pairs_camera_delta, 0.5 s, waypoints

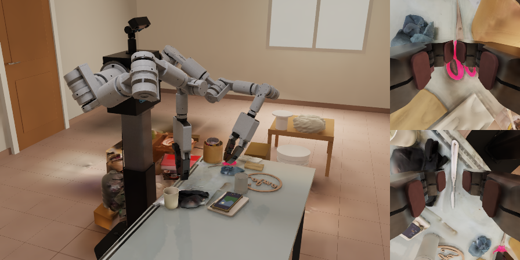R -61 219 1776, -1 94 35, -31 -33 89, 41. L 179 175 2070, -44 89 15, -33 -31 89, 20. Camera 895, 0 -94 -34

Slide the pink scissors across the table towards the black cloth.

R: position x=-1 y=+0 z=-1 grip=-1 | L: position x=+0 y=-5 z=+2 rotation rx=-0.2 ry=-1.1 rz=+1.1 grip=-1
